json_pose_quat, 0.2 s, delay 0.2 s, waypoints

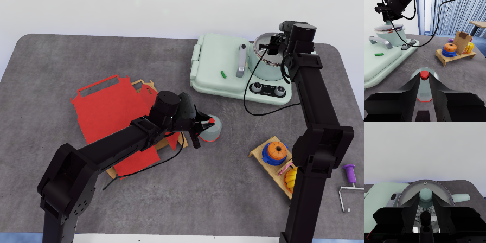R 672 -371 182, 86 -8 -50, -9 -100 0, 30. L 396 -117 117, 22 -89 -40, -97 -24 0, 19. Camera 0 2 850, 48 -4 -88, -2 -100 3
{"right": {"position": [0.672, -0.371, 0.182], "rotation": [0.023, 0.866, -0.041, 0.498], "gripper": 0.030}, "left": {"position": [0.396, -0.117, 0.117], "rotation": [0.338, 0.657, -0.516, 0.433], "gripper": 0.019}}

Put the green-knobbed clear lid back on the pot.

{"right": {"position": [0.676, -0.371, 0.183], "rotation": [0.026, 0.855, -0.045, 0.516], "gripper": 0.015}, "left": {"position": [0.396, -0.116, 0.117], "rotation": [0.338, 0.657, -0.516, 0.432], "gripper": 0.000}}
